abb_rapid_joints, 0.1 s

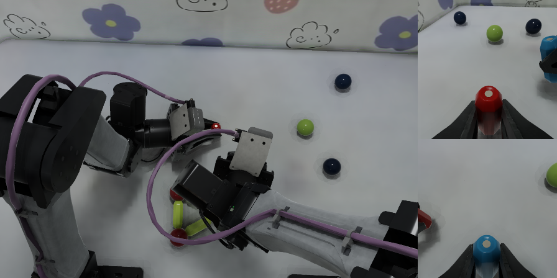R joints 59 92 36 -15 46 65, 247 -55 55, 73 -18 -66, -25 -97 -1, 18. L joints -12 120 31 53 62 33, 304 13 41, 19 -94 -27, -98 -19 -1, 18. Camera 48 1 721, 33 3 -94, 4 -100 -2
T_ROB_R: MoveAbsJ [58.9,92.2,35.9,-15.1,45.8,65.4], vmax, fine, tool0;
T_ROB_R: g_MoveTo 17.9;
T_ROB_L: MoveAbsJ [-11.9,119.9,31.4,52.7,62.4,32.9], vmax, fine, tool0;
T_ROB_L: g_MoveTo 17.8;

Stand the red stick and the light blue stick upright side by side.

T_ROB_R: MoveAbsJ [56.5,95.6,25.4,17.7,56.7,48.3], vmax, fine, tool0;
T_ROB_R: g_MoveTo 0.0;
T_ROB_L: g_MoveTo 0.0;
